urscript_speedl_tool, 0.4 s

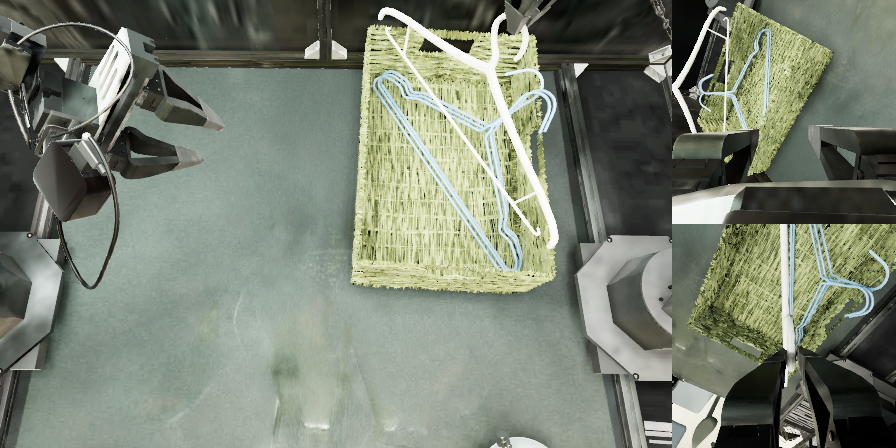R 187 384 350, -10 99 -7, 86 12 49, 5. L -131 427 237, 71 70 0, -64 65 -41, 40. Camera 710, 1 94 33, 100 -1 0

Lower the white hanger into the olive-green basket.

speedl(in_tool([-0.002, 0.003, 0.033, -0.02, 0.01, 0.01]), a=5) # right
rq_move(255) # right
speedl(in_tool([0.000, 0.000, 0.000, 0.00, 0.00, 0.00]), a=5) # left
rq_move(55) # left
